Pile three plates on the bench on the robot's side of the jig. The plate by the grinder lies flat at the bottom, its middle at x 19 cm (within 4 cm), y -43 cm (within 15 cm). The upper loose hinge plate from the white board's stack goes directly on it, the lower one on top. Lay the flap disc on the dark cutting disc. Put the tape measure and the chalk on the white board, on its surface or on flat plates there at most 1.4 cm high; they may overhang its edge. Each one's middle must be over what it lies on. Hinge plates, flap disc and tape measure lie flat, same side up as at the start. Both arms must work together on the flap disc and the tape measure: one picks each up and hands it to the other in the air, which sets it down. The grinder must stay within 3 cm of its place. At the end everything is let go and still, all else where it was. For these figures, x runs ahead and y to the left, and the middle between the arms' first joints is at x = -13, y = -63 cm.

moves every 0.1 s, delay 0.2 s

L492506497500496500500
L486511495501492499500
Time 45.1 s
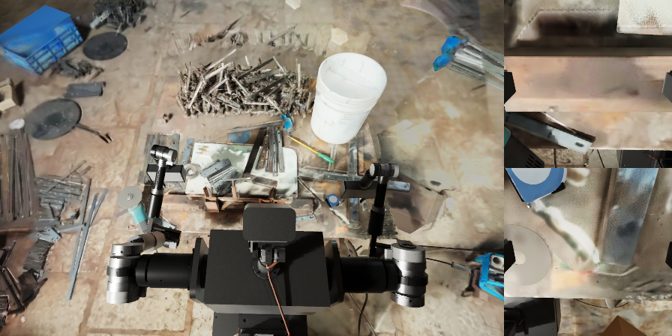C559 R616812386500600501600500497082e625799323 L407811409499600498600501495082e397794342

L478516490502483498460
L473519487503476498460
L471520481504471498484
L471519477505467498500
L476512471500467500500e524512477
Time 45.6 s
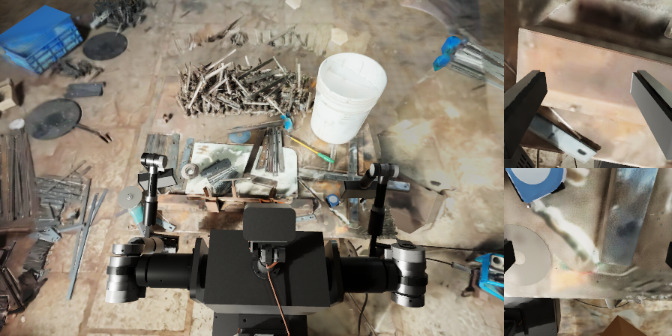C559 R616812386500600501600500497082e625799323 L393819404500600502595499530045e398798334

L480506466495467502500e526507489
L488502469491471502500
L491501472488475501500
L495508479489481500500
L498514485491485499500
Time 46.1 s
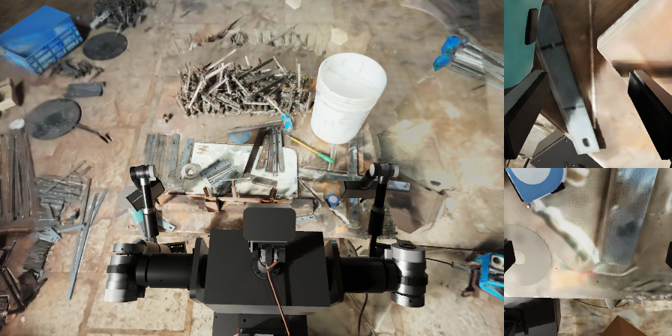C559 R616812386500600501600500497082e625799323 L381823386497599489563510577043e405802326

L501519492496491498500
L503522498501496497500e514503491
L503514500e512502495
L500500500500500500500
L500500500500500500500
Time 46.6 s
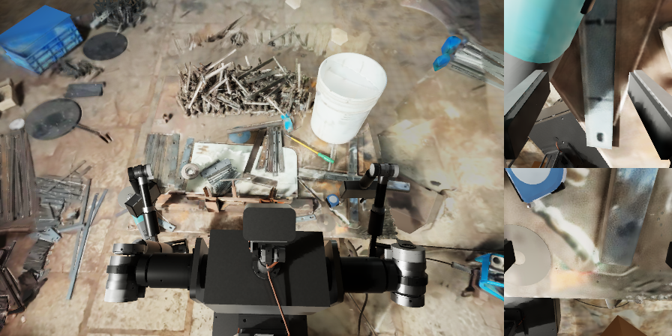C559 R616812386500600501600500497082e625799323 L379828382499598483551516585043e407802326

L509514503501500497500
L504499502
L511505505501500497500
L506499503e503499503
L502499504
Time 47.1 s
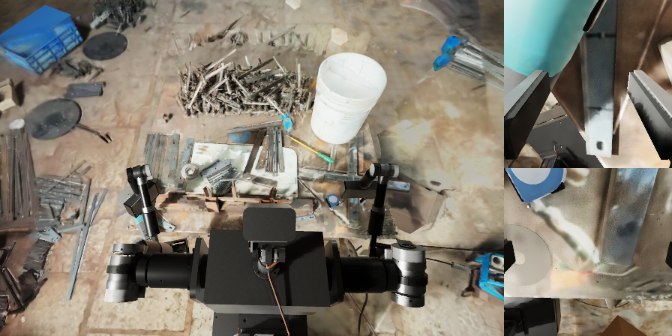C559 R616812386500600501600500497082e625799323 L378828381499598481552517584043e407802326

L502500503
L502500503
L502500503
L506496505
L508492506
L512495503504500503500
L514499499506500507500
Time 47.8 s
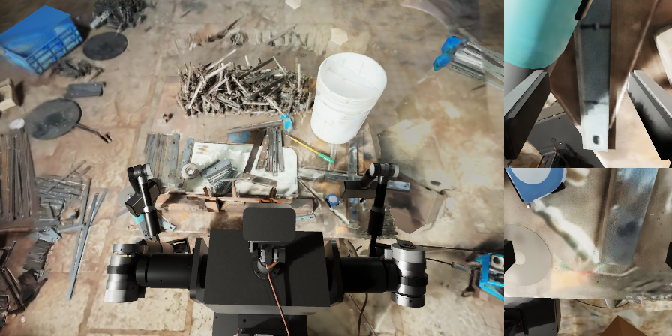C559 R616812386500600501600500497082e625799323 L380827382500598481552516584043e409802326

L514504494503501506500
L512507493500501503500
L507512496501500501500
L503516499503500499500
L501510499
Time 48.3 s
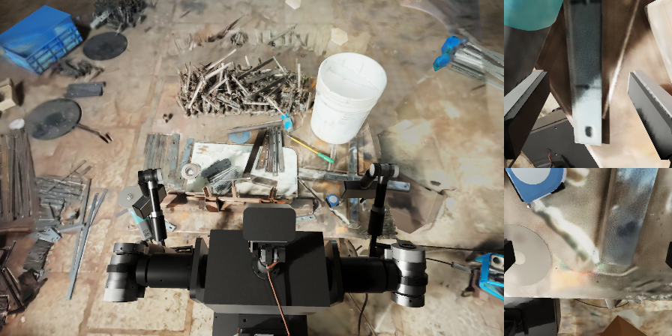C559 R616812386500600501600500497082e625799323 L385828380492599487551516585043e413804321

L501503499
hold
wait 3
L499509499502500499500
L498517497503500498500
L499520495503500498500
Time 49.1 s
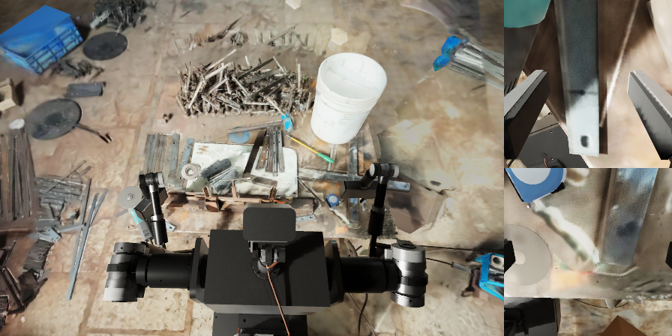C559 R616812386500600501600500497082e625799323 L386832380493599490551512585043e414805316

L499520497504500498500
L500515497503500498500
L500510497
L500507499
L500506500
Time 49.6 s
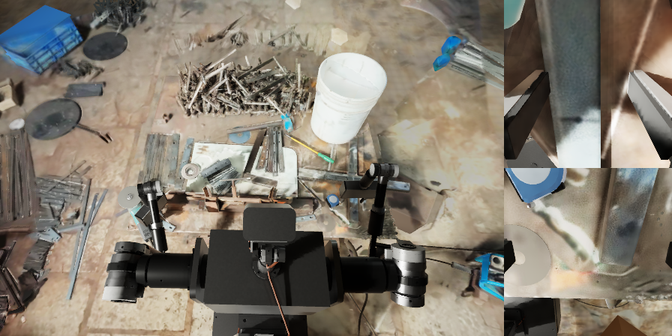C559 R616812386500600501600500497082e625799323 L385840379496600495551506586043e415806309

L500503500
hold
L503502499
Le496501497
Le495501497
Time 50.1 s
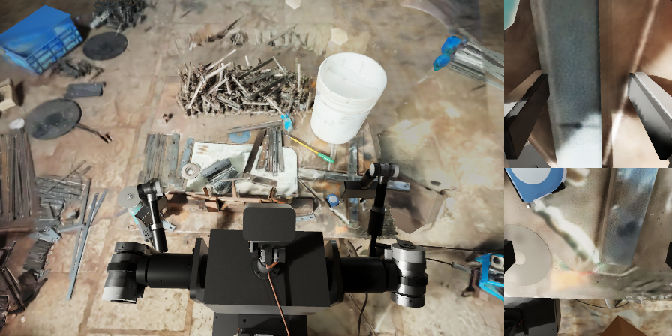C559 R616812386500600501600500497082e625799323 L385841379496600496552506585042e415806308

hold
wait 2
L501499499
L501496499
L500498500500500500460
L500500501500500500460
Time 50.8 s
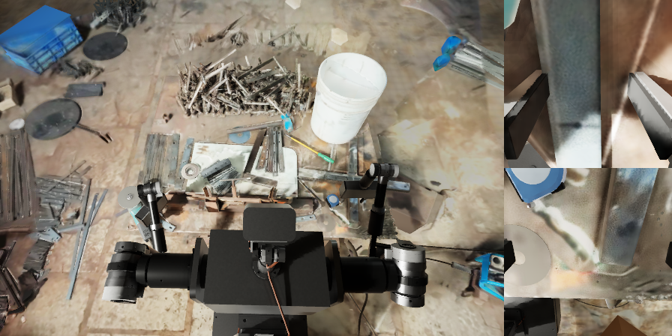C559 R616812386500600501600500497082e625799323 L385841379497600495552506585042e415806308

L500500500500500500471
L500500500500500500471
L500500500500500500471
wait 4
L508500500500495500490
L516500499500490500490
L520500499500488499490
L520500500500488499490
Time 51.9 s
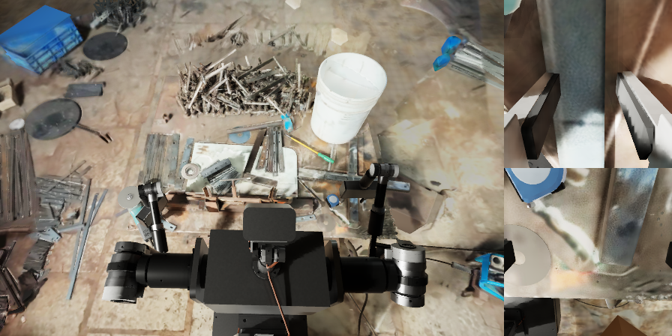C559 R616812386500600501600500497082e625799323 L388841378496600495545506589030e417806308

L520499500500489500490e511500497
L520499500500489500490e507500495
L511500499500494500514
L503500499500499500513
L500500500500500500508
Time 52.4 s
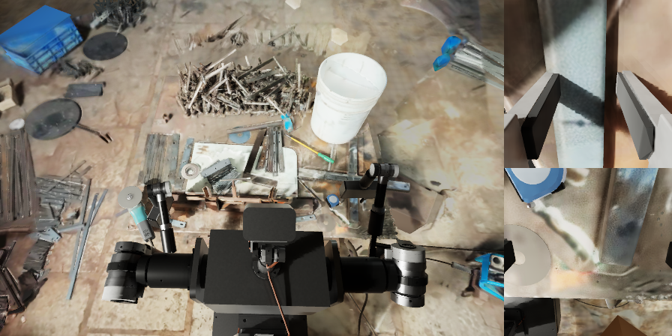C559 R616812386500600501600500497082e625799323 L397841378498600495527506596034e424806308

hold
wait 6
L500492500497500501500
L500484500493500501500
L497483498493500500500
L492484495494500500500e482499514
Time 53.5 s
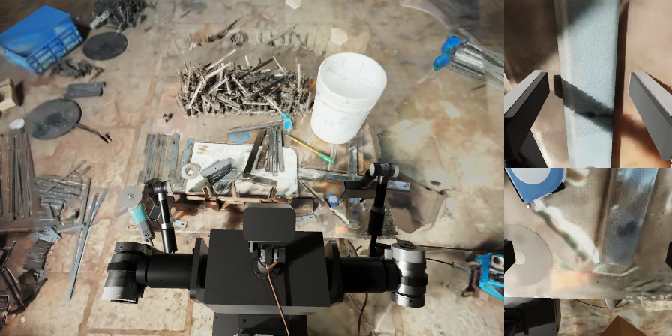C559 R616812386500600501600500497082e625799323 L397838377498599489527511596044e423805310

L486490494496500500500e479500507
L481496495498499500500
L483493503502499499500
L484487512506499499500
L489481513504500498500
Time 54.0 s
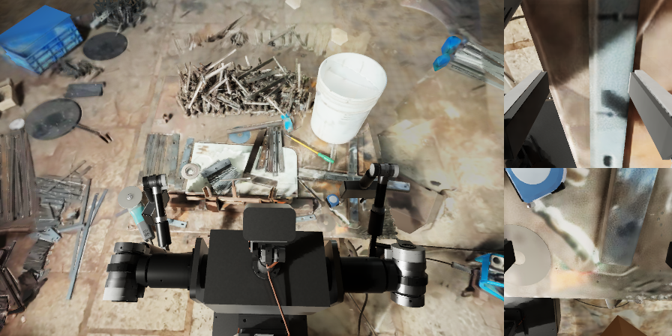C559 R616812386500600501600500497082e625799323 L391833376498599484526516595044e417804317

L493477511500501497500
L496495508501501498500
L499515504504500499500
L501513498
L501504497
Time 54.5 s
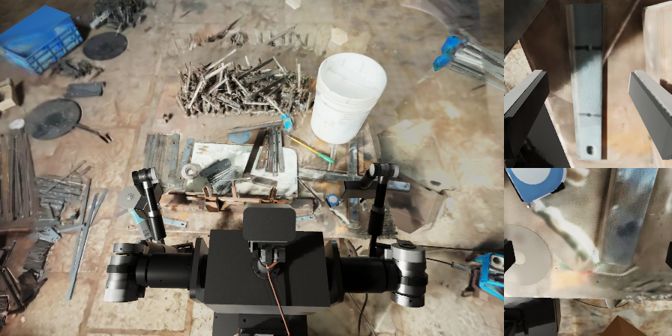C559 R616812386500600501600500497082e625799323 L387829381502599490527510596044e414803322

hold
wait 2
L500509502501501499500
L500518503503502499500
L501521500504501499500
L502522499505500498500
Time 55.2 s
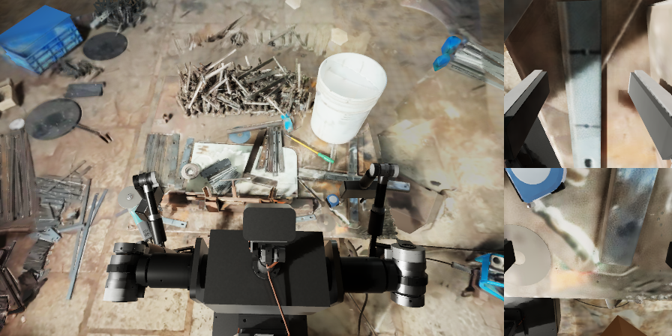C559 R616812386500600501600500497082e625799323 L387833382503600492529507596044e415804318

L501517499503500499500
L500511498501500500500
L501507499
L501507499
L500504499
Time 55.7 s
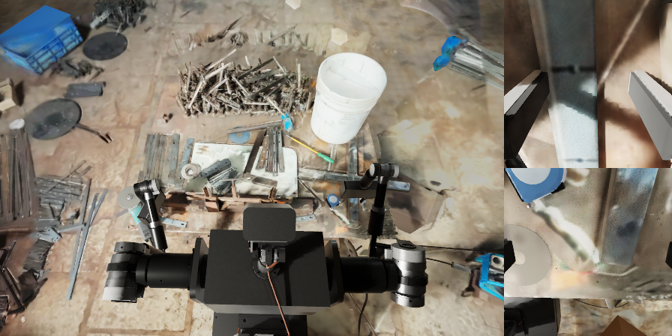C559 R616812386500600501600500497082e625799323 L388841382504600498529501596044e416806311

hold
hold
hold
L500500500500500500460
L500500500500500500460
L500500500500500500472
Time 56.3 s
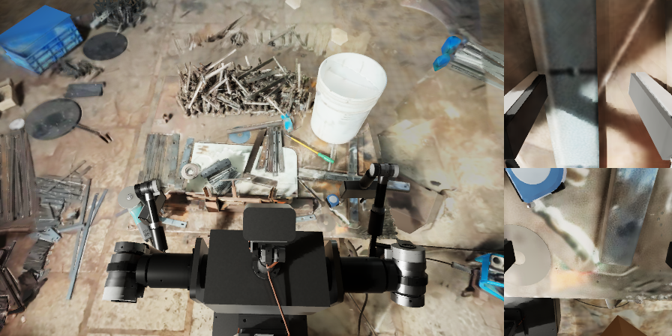C559 R616812386500600501600500497082e625799323 L388841382504600498529500596029e416806311

L500500500500500500472
L500500500500500500472
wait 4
L500493500497500500490
L500485499493500501490
L504480499495501501490
L507479499498502501490
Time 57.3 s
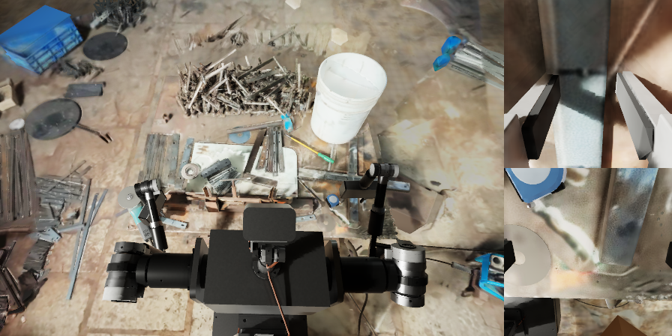C559 R616812386500600501600500497082e625799323 L388839380504600492529507595030e417805312

L517487493496503502490
L526494489495504502490
L530499488494504504490
L529502488493503508490
L528499498496496505490e510500500
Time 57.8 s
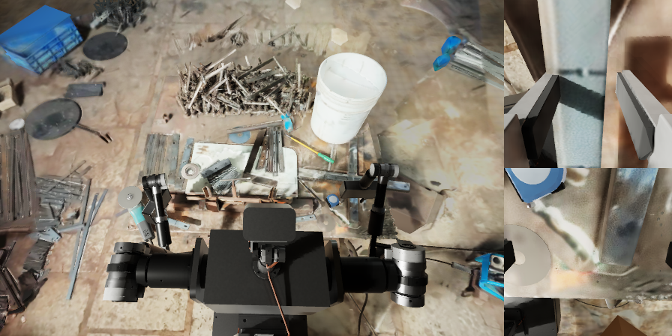C559 R616812386500600501600500497082e625799323 L397833376498599484533516593030e420805316

L526495507500489501490e512497507
L525497512504484498490
L527501513506481495490
L523509508506486495490
L520514504505491496490e502503483
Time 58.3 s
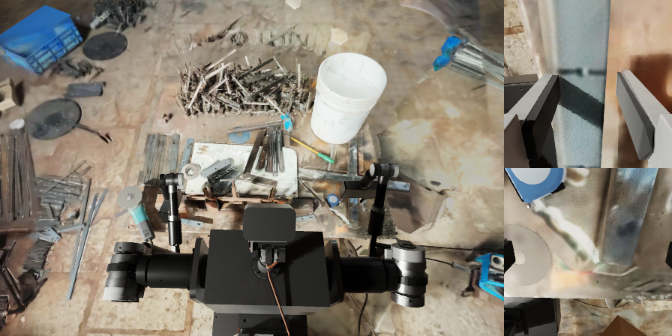C559 R616812386500600501600500497082e625799323 L411833378500599484512516598030e427804314

L516515500504496498490e490506479
L511514499504500500490
L508511499
L503508499e485504491
L501504500500500500514e484504495
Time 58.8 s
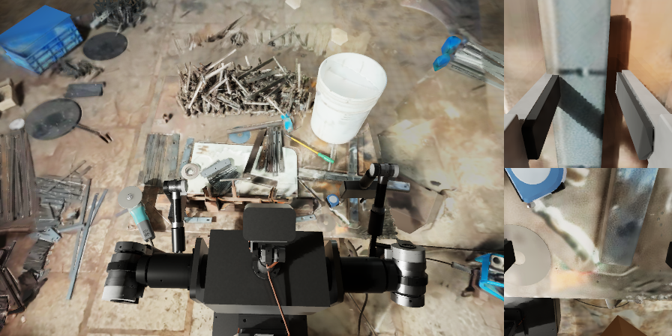C559 R616812386500600501600500497082e625799323 L418840378505599491505509600030e429805308

L498501499501500501514
L500500500501500500508
hold
hold
hold
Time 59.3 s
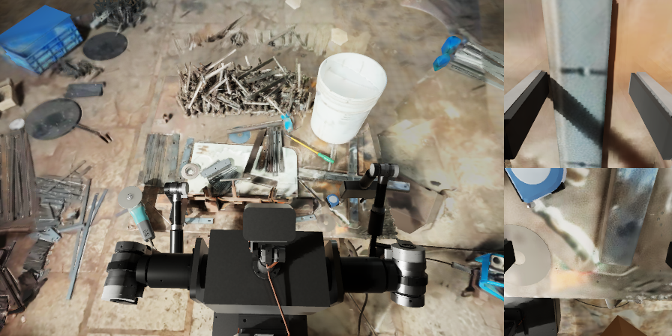C559 R616812386500600501600500497082e625799323 L419841379505600493504507600044e426806307

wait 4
L499492501498500500500
L498485501496500501500
L491479506496503502500
L485476508496506503500e474497529
L482475511497508504500e469497528
L481475512499510504500
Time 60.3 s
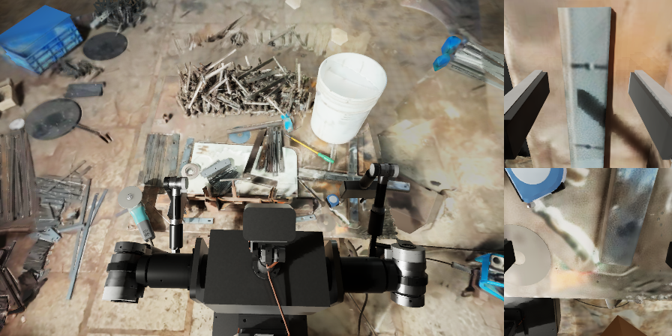C559 R616812386500600501600500497082e625799323 L416833379502599486508514599044e423805314

L489479518503515501500
L497484522507520499500
L506487529508526498500
L513488534508530497500
L520490539508532496515
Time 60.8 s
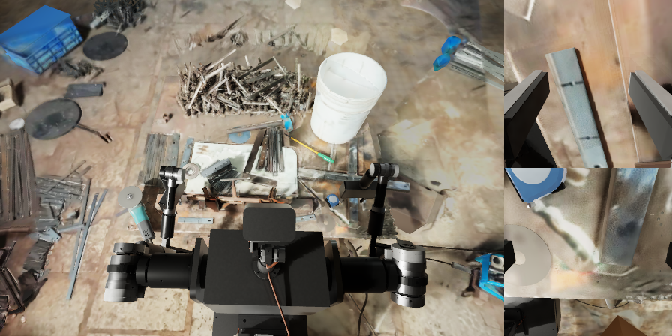C559 R616812386500600501600500497082e625799323 L413823389498600492540508591044e412802326

L523492541507533496515
L525493541505534496500
L526493541503534497500e495484533
L528492541501534499500e498479538
L529491541500534500500
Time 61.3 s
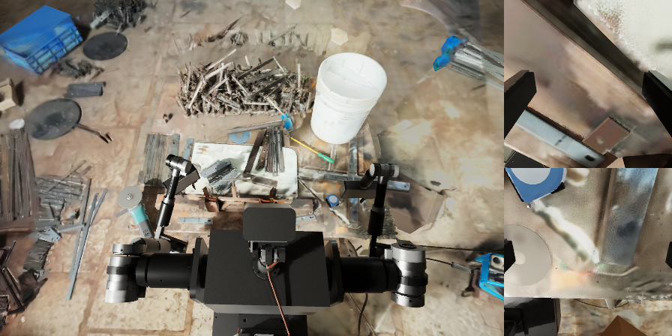C559 R616812386500600501600500497082e625799323 L426820410504600502587495550059e405796340

L530491540500535501500
L530492540500535502500
L531492539501535503500
L531491539501534503500
L531493538501534503500
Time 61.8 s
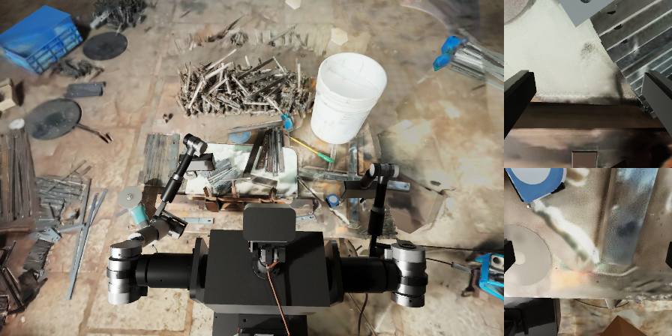C559 R616812386500600501600500497082e625799323 L443816430503600498599497485059e406781361

L531493538502534503500
L529497535502533503500
L527500532502531502500
L520507523501526502500
L514511516501521502500
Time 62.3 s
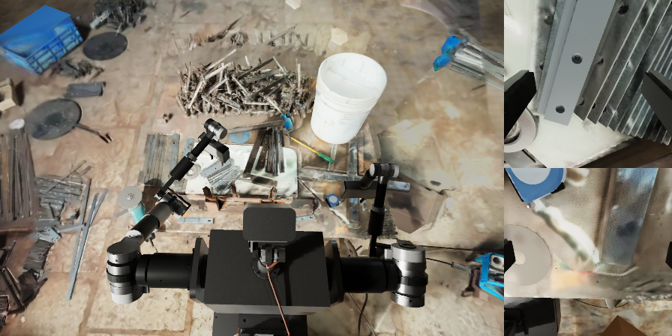C559 R616812386500600501600500497082e625799323 L460816449499600501571501429059e412765376

L507518508501513501500
L502522503500506500500
L500513501
L500505500
hold
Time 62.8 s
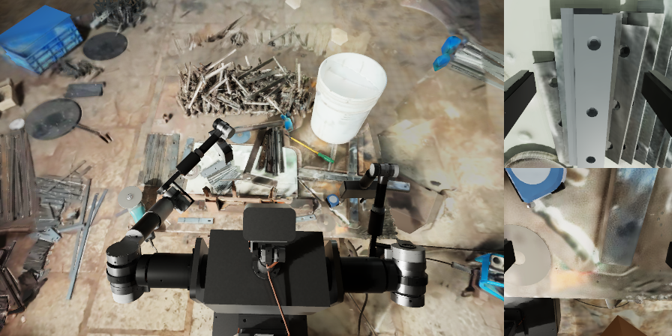C559 R616812386500600501600500497082e625799323 L463823453498600502554503416059e416760379

hold
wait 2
L500508500
L500516500501501500500
L499520500
L499521499
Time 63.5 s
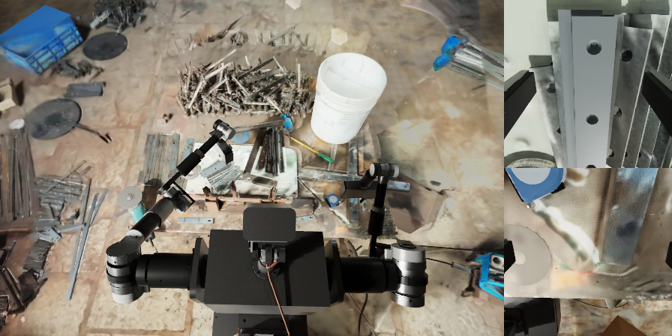C559 R616812386500600501600500497082e625799323 L464826454498600503553503415059e416760379

L499516499
L499510499
L500507500
L500506500
L501503498500502500482
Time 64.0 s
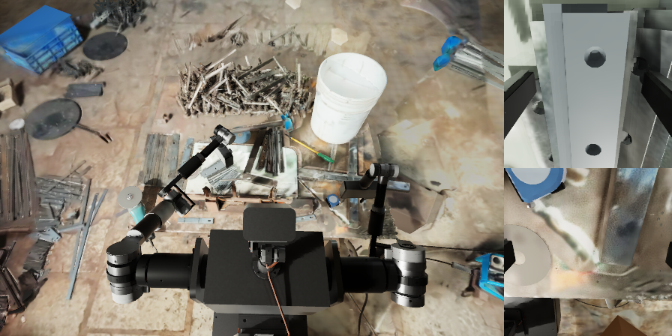C559 R616812386500600501600500497082e625799323 L463833454498600503553503415059e416763377

L502501496500503500482
L503501496500503500493
L503501496500504500500
L502500497502502502500
L500499499505500503500
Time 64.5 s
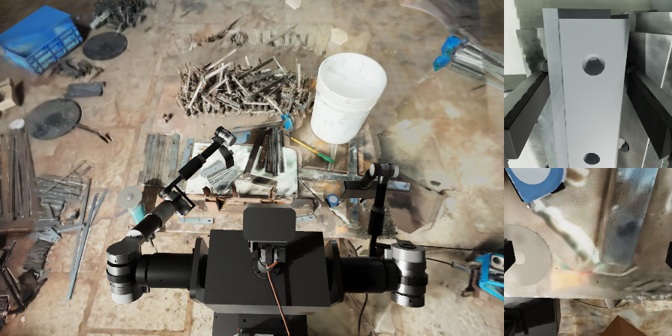C559 R616812386500600501600500497082e625799323 L465834453498600504548504413042e416764376

L500499499506500503500e491506496
L500500498506500503500e492505497
L501501497503500503460
L503502495500500501460
L502501497500500500472
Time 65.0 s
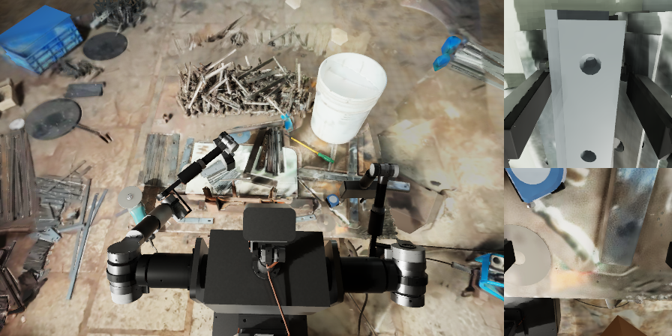C559 R616812386500600501600500497082e625799323 L465833452493599512548514413030e413767375

L500501499500500500472
L500500500500500500472
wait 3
L500493499
L501486498
L500481497500497500490
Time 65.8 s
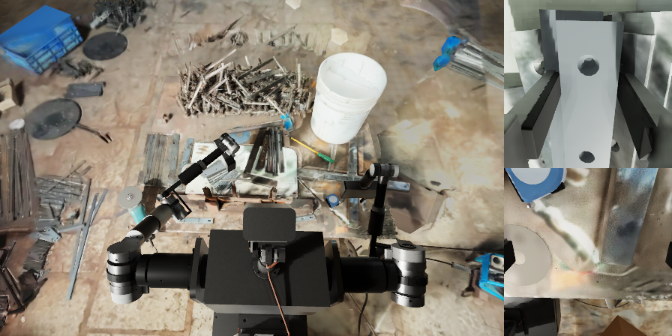C559 R616812386500600501600500497082e625799323 L466833451493599512548514413030e413767374

L498479496500493500490
L489480491500486499490
L479482485499480499490
L467486477499474498490
L460489471500469497490
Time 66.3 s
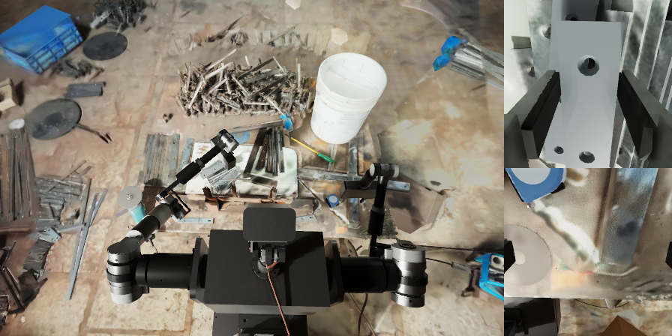C559 R616812386500600501600500497082e625799323 L461823446491599509564513424030e410769372

L455494468500467497490
L455497467500466496490
L458499465501466496490
L461500465501466496490
L466501465502466496490
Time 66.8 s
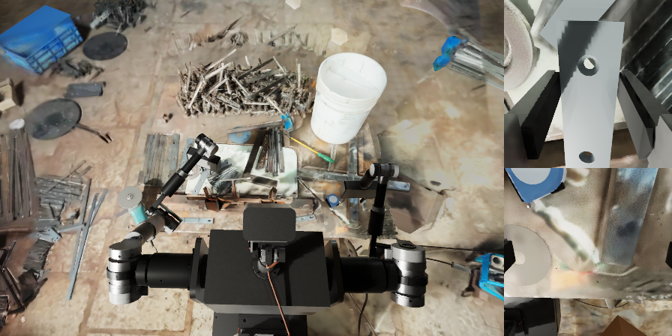C559 R616812386500600501600500497082e625799323 L439819430493600505597508477030e400781360

L468501466503466496490e503529460
L472502465502466498490e510527461
L475503464502465499490
L478504463501465500490
L480504463499466500490
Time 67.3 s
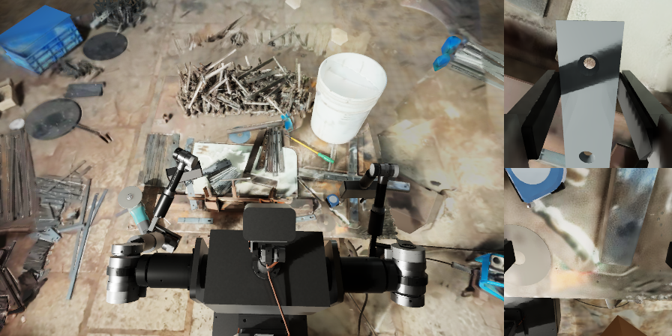C559 R616812386500600501600500497082e625799323 L421819413494600506591503541030e399795342

L484505463497466500490
L485506463496466500490
L488509464494467500490
L490511464493466500490e532507482
L496514468494471499490e531506482
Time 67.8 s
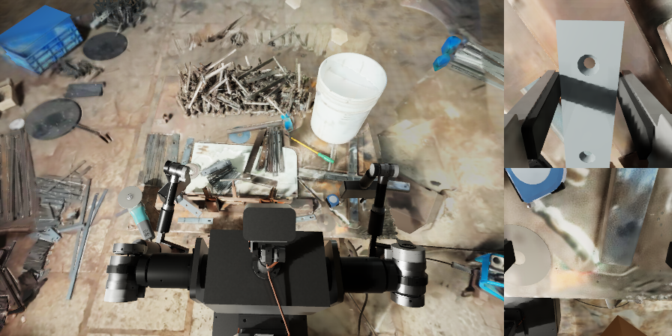C559 R616812386500600501600500497082e625799323 L411822393492600495548508587030e409802328

L501517473495475497490
L508519481496483498490
L514520488498490499490
L518521491499493500490
L518520492500493500490
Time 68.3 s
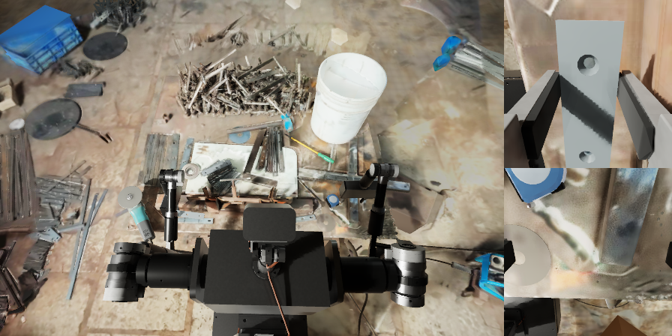C559 R616812386500600501600500497082e625799323 L412831381498599485510515598030e420804318

L515517495501496499490e498504484
L511515497e490504487
L504512499
L502508500
L500504500500500501514
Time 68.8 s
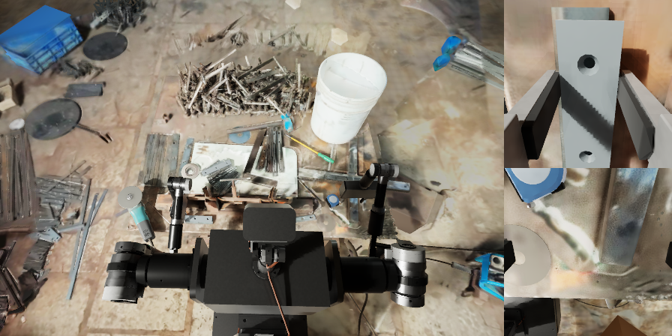C559 R616812386500600501600500497082e625799323 L418839379499599486504514599030e421806311

L500501499500500501514e494501498
L500500500500500500508e494501499
hold
hold
hold
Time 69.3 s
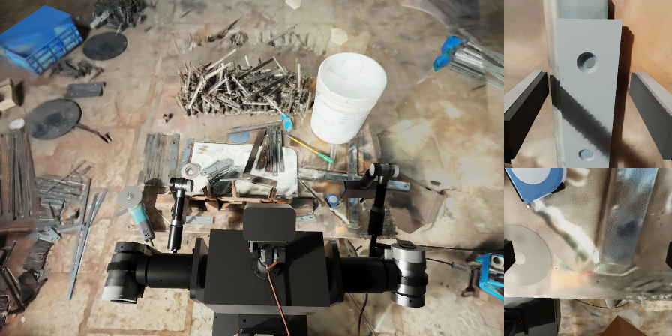C559 R616812386500600501600500497082e625799323 L419840379499599486504514599044e420806311

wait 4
L499492500
L498484500499501500500
L491479504499504500500
L484476508500506500500
L482476510501508500500e478496519
L483478511502510500500e477496518
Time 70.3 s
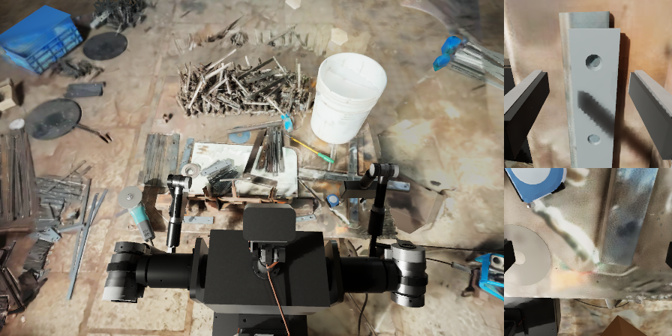C559 R616812386500600501600500497082e625799323 L415833380498599484509516598044e417805316

L490482518503515500500
L499486525504520500500
L508489536504527500500
L515492544505531500500
L521494549505533499500
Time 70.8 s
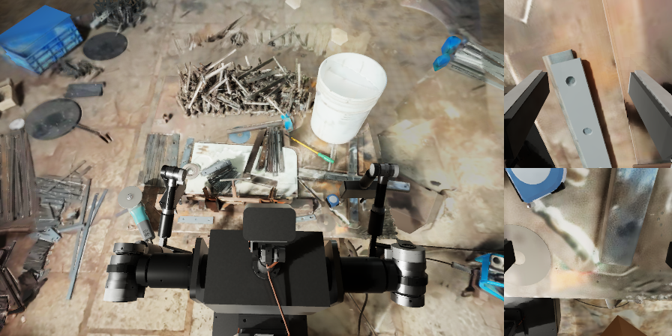C559 R616812386500600501600500497082e625799323 L413824391495599490542511590044e408801328

L525495550504535498500e493484534
L527494549503535499500e496482536
L529494547503535499500
L529493543502535499500
L528492541501535499500
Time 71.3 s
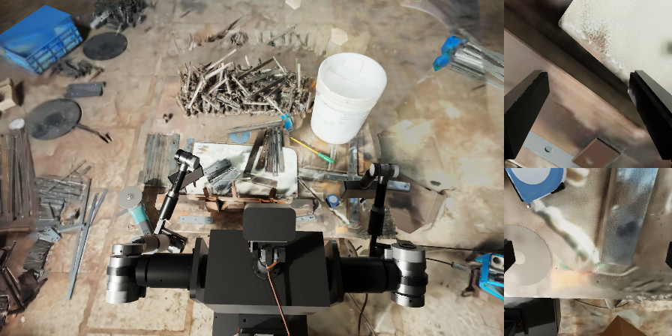C559 R616812386500600501600500497082e625799323 L428822416496600501589503546044e404793345

L529491539501535500500
L530490536502535500500
L531490534501535500500
L530490532501534501500
L531489531501535501500
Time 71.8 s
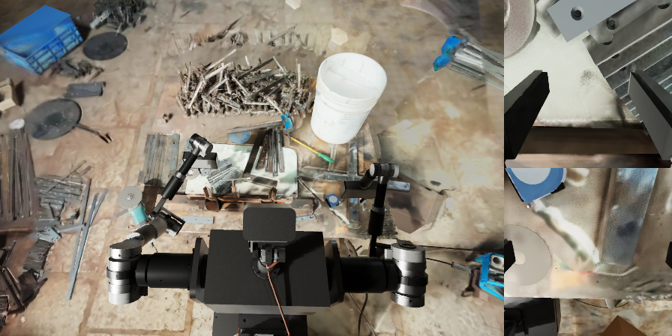C559 R616812386500600501600500497082e625799323 L445818435499600503598502480044e403779363

L532491530501535501500
L530494528501534500500
L528498525501533500500
L521505520501528501500
L516511515501523501500
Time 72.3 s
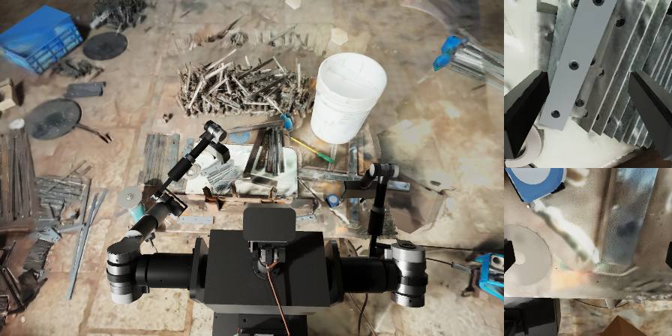C559 R616812386500600501600500497082e625799323 L461816450502600505565502424044e409765376

L509518508501514500500
L504522503500507500500
L501514500500503500500
L500505499
hold
